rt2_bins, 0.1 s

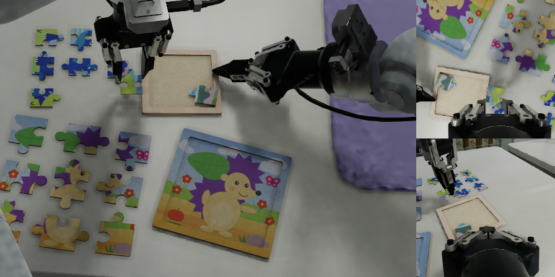R 626 48 13, 39 73 -57, 88 -47 0, 0. L 600 168 38, 6 1 -100, -18 98 0, 29. Camera 6 195 851, 52 -13 -85, -7 -99 11

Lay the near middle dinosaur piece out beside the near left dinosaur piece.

0 128 128 128 128 128 128 255 127 138 127 128 128 128 193
